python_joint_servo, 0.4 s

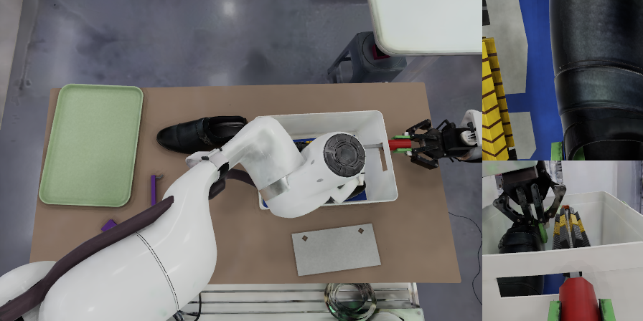R joints -54 41 26 -107 54 83 -142, 520 -424 102, 0 100 0, 100 0 0, 29. L joints -45 33 -10 -85 15 122 29, 454 -156 83, 12 1 -99, -99 -4 -12, 4. Camera 305 3 847, 23 -1 -97, -2 -100 0
right.servo_j([-0.941, 0.719, 0.460, -1.871, 0.944, 1.451, -2.472])
right.gripper.move(0.029)
left.servo_j([-0.784, 0.581, -0.168, -1.485, 0.256, 2.126, 0.500])
left.gripper.move(0.004)

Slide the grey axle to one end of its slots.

right.gripper.move(0.000)
left.servo_j([-0.784, 0.583, -0.167, -1.483, 0.257, 2.127, 0.500])
left.gripper.move(0.020)
